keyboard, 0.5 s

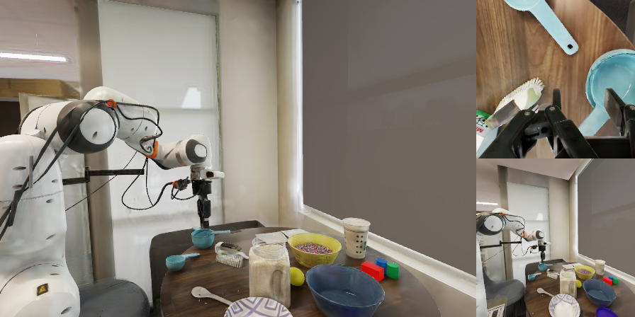R -134 303 864, 6 97 -22, -35 22 91, 50. Camera 407, 0 6 100, 100 2 0

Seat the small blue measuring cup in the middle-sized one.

> a17 f6 s23 k1 q16 j10
